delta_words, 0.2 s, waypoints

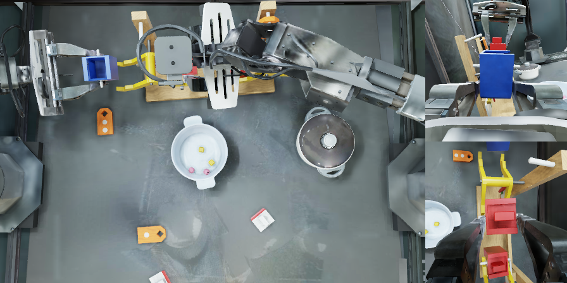R -50 627 206, -59 79 17, -7 -26 96, 40. L -214 680 211, 100 -3 7, 8 22 -97, 40. Camera 857, -1 99 12, 100 1 0

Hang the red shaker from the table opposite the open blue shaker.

R down 13 away 1 tipaway 0 close 40 L right 2 down 14 away 1 tipnear 2 tipright 1 close 40
